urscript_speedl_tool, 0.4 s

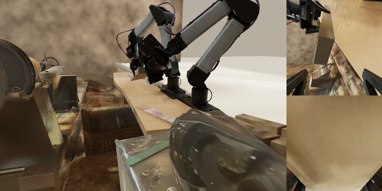R -15 155 1102, 8 89 -45, 99 -2 12, 75. L 19 114 868, -28 38 88, 37 89 -27, 79. Camera 263, 0 25 97, 100 1 0

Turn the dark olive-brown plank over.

speedl(in_tool([0.000, 0.000, 0.000, 0.00, 0.00, 0.00]), a=5) # right
rq_move(158) # right
speedl(in_tool([0.007, -0.006, 0.028, 0.07, 0.15, 0.11]), a=5) # left
rq_move(29) # left
